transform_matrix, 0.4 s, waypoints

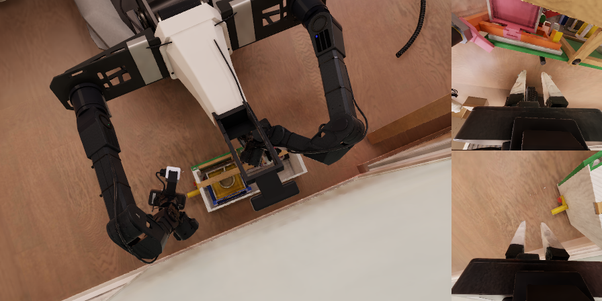R 206 -264 188, -32 -2 -95, 53 83 -20, 27. L 140 62 197, -18 -4 -98, 16 -99 1, 26. Camera 328 -115 1494, -13 6 -99, 42 91 0
right matrix: -0.786 0.527 -0.324 0.206 0.563 0.826 -0.022 -0.264 0.256 -0.200 -0.946 0.188; gripper: 0.027
left matrix: 0.971 0.155 -0.184 0.140 0.151 -0.988 -0.035 0.062 -0.187 0.006 -0.982 0.197; gripper: 0.026

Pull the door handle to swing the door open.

right matrix: -0.787 0.524 -0.325 0.205 0.559 0.829 -0.017 -0.261 0.261 -0.195 -0.946 0.188
left matrix: 0.958 0.233 -0.169 0.145 0.231 -0.973 -0.030 0.039 -0.171 -0.010 -0.985 0.187
